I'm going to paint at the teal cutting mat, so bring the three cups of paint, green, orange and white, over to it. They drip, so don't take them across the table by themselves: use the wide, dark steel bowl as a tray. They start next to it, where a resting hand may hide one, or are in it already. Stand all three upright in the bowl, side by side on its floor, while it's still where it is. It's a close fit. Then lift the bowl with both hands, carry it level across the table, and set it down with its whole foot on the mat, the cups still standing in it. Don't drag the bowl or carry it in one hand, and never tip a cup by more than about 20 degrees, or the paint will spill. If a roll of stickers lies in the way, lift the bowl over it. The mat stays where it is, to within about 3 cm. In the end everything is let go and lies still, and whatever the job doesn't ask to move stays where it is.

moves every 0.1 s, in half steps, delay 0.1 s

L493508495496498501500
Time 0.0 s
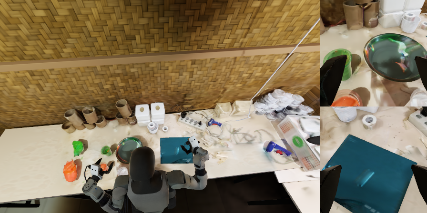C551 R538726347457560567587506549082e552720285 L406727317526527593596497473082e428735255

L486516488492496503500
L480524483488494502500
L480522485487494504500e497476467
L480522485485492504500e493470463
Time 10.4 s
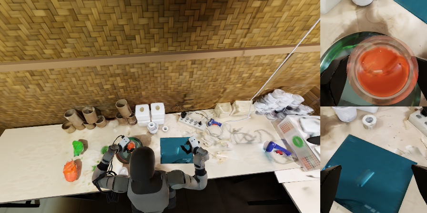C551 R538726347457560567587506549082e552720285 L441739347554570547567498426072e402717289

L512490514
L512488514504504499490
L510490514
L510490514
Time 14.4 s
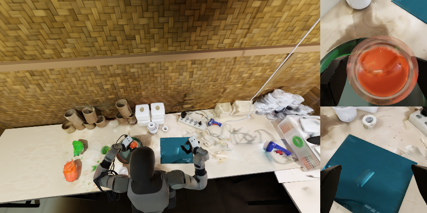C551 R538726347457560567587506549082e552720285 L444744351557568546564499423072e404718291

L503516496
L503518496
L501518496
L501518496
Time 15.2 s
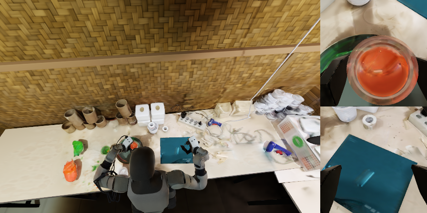C551 R538726347457560567587506549082e552720285 L444747351557568546564499423072e404719290

L503518496
L503516496
L503516496
L503518494
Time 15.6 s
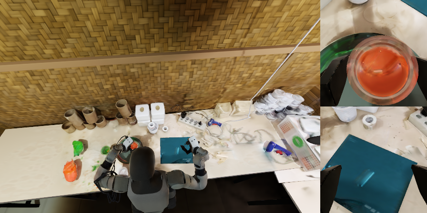C551 R538726347457560567587506549082e552720285 L444749351556568547564499423072e404720289

L503518494
L503514494
L503514496
L505516495
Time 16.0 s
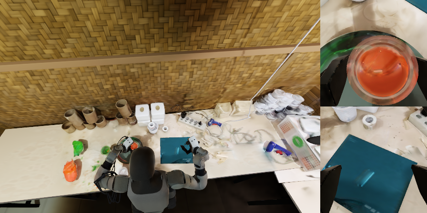C551 R538726347457560567587506549082e552720285 L444751351556568547564499423072e404721289

L505518495
L503516494
L503516496
L503518496
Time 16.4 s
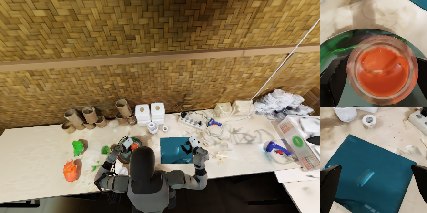C551 R538726347457560567587506549082e552720285 L444753351556568546564499423072e405721288

L505514495
L503510494
L503508494
L503506494
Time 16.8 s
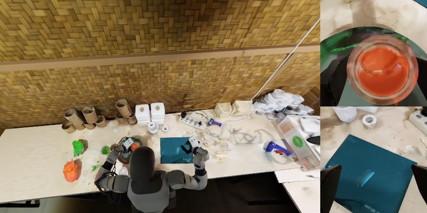C551 R538726347457560567587506549082e552720285 L444754351556568547564499423072e405722288

L503506494
L505506495
L505506495
L503504496
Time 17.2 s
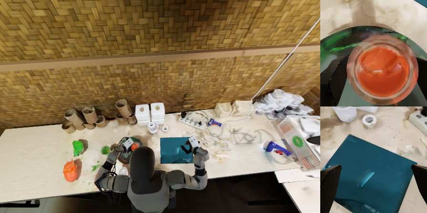C551 R538726347457560567587506549082e552720285 L444754351556568546564499423072e405722288

L503502496
L503502496
hold
hold
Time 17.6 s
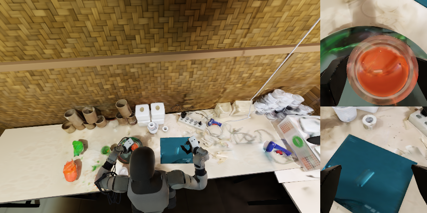C551 R538726347457560567587506549082e552720285 L445754351556568546564499423072e405722288

hold
L500502500500500500514
L500502500500500500510
L500502500500500500508
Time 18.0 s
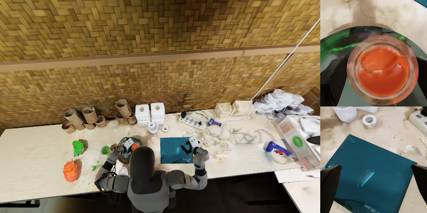C551 R538726347457560567587506549082e552720285 L445755350557568546564499423079e405722288

hold
hold
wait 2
L492478497
L489458494
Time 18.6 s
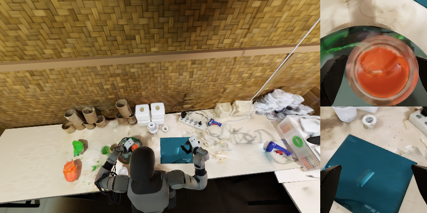C551 R538726347457560567587506549082e552720285 L445754350557568546564499423081e405722288

L487448490
L485452490500496500500
L479464491500494500500
L473476492500492500500
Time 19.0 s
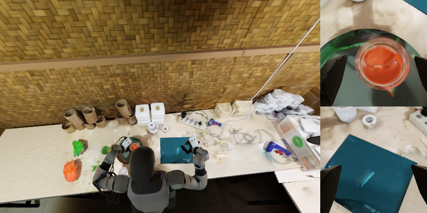C551 R538726347457560567587506549082e552720285 L442747349556569547565499424081e403718287

L469484491500492500500
L477486495502494500500
L476488497502492500500
L474492496502492498500
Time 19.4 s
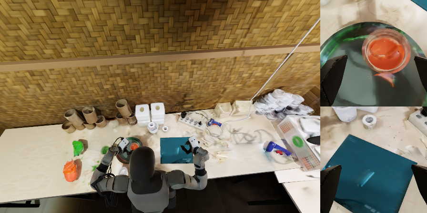C551 R538726347457560567587506549082e552720285 L437746347553569549569499427081e402717283

L468494495502490500500
L466494497502488500500
L462494497502488500500
L462494497502488500500
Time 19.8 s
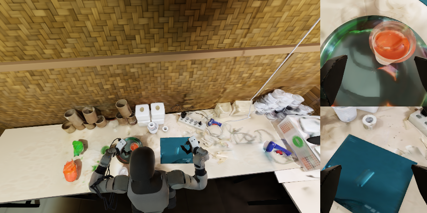C551 R538726347457560567587506549082e552720285 L432746346550569552573498432081e401717280

L468494497502490500500
L468494499504488503500
L464496497502486502500
L460496496502486502500
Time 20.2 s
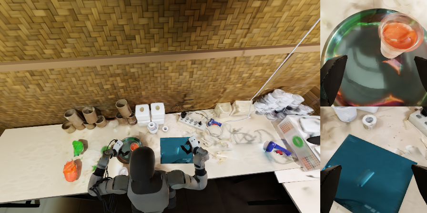C551 R538726347457560567587506549082e552720285 L428746344548569554577498436081e401716277

L462496497502486500500
L462498497502484500500
L462498497502484500500
L472498498502488500500
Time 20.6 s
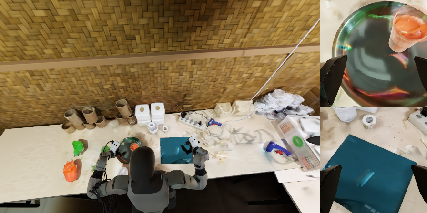C551 R538726347457560567587506549082e552720285 L421746343542569558582498443081e401716273

L470498498502488502500
L468498495502488502500
L462498495502484500500
L460498494502484500500
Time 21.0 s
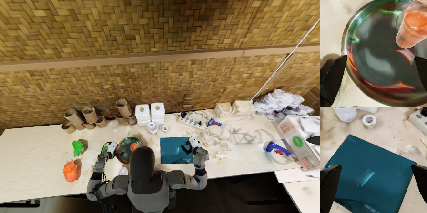C551 R538726347457560567587506549082e552720285 L416747342537569561586498449081e402716271

L460498494502484500500
L462498495500484502500
L463498493500484500500
L461500492500484500500
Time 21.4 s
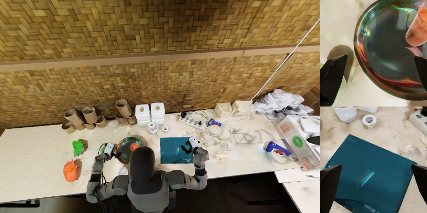C551 R538726347457560567587506549082e552720285 L411747341532569565590498457081e402717268

L461502490500484500500
L461498492500486502500
L461498490500486502500
L461498490500486502500
